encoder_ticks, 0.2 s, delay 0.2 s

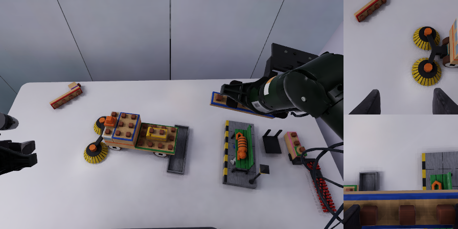R joints 26 72 -70 -12 64 40, 298 -213 302, 48 5 -87, -17 -97 -16, 77. L joints -4 37 -41 3 52 -4, 209 294 278, 70 -5 -72, -5 -100 1, 46. Camera 2 -33 704, 55 -1 -83, -2 -100 0
2339,2872,1248,1915,2774,2503,77,2000,2471,1583,2086,2644,1999,46

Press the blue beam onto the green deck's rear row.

2218,2827,1270,1939,2777,2357,37,2000,2471,1583,2086,2644,1999,46
